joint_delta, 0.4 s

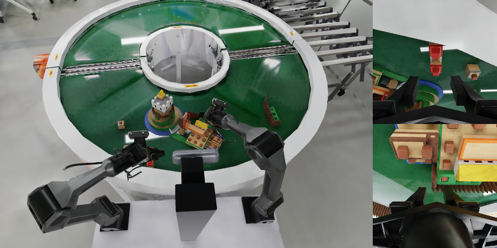R joints 30 110 -76 -30 52 79, 395 -163 81, 40 -25 -88, 51 86 -1, 31. L joints -48 70 -44 20 53 -60, 210 166 123, 41 -1 -91, -4 100 -3, 51. Camera -181 28 920, 57 -4 -82, -5 -100 1

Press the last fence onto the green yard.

R427496414575579325501 L500500500500500500501
